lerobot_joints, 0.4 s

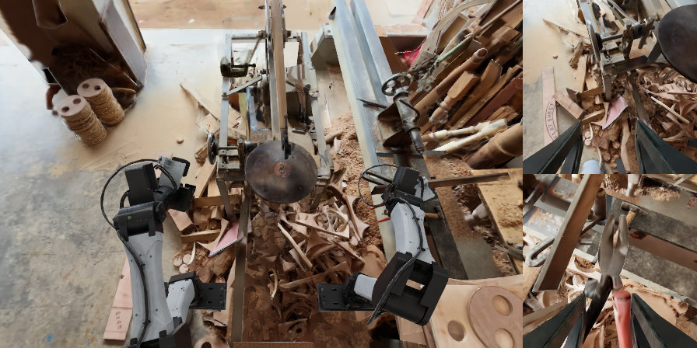R joints -21 77 50 -34 23 36, 272 -434 77, 28 -54 -79, -90 -44 -1, 42. L joints 14 57 69 -62 20 21, 259 258 228, 67 -19 -72, -26 -97 1, 50. Camera -89 41 923, 49 0 -87, 1 -100 1
{"right_j1.pos": -21.5, "right_j2.pos": 76.6, "right_j3.pos": 50.3, "right_j4.pos": -33.7, "right_j5.pos": 23.5, "right_j6.pos": 35.9, "right_grip.pos": 42, "left_j1.pos": 13.7, "left_j2.pos": 56.8, "left_j3.pos": 69.1, "left_j4.pos": -62.0, "left_j5.pos": 19.8, "left_j6.pos": 21.0, "left_grip.pos": 50}

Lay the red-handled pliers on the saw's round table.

{"right_j1.pos": -9.5, "right_j2.pos": 69.6, "right_j3.pos": 54.1, "right_j4.pos": -48.9, "right_j5.pos": 23.6, "right_j6.pos": 39.4, "right_grip.pos": 0, "left_j1.pos": 13.7, "left_j2.pos": 56.8, "left_j3.pos": 69.1, "left_j4.pos": -62.0, "left_j5.pos": 19.8, "left_j6.pos": 21.0, "left_grip.pos": 51}
